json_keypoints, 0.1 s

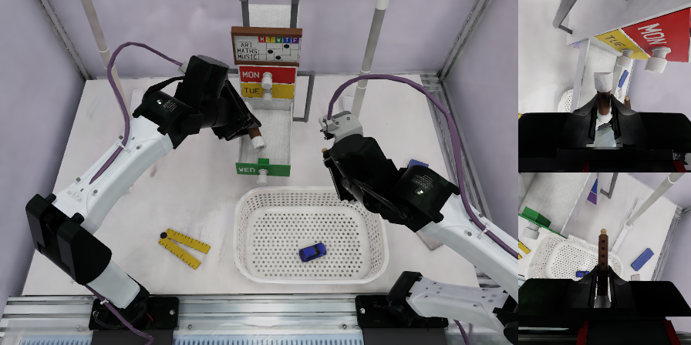R 224 -157 258, 75 18 -63, 35 -92 16, 20. L 341 31 282, 60 -43 -68, 16 -76 63, 23. Camera -175 0 944, 51 2 -86, 0 -100 -2
{"right": {"points": [133.1, -178.1, 333.8, 216.7, -138.6, 254.8, 230.7, -175.2, 261.3]}, "left": {"points": [269.2, 82.8, 362.6, 344.3, 14.6, 295.0, 337.5, 47.2, 268.1]}}

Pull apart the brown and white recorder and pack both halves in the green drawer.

{"right": {"points": [135.3, -176.3, 339.1, 222.8, -143.8, 263.0, 230.0, -162.2, 266.1]}, "left": {"points": [277.1, 75.4, 352.5, 350.0, 10.6, 281.9, 347.9, 25.6, 268.8]}}
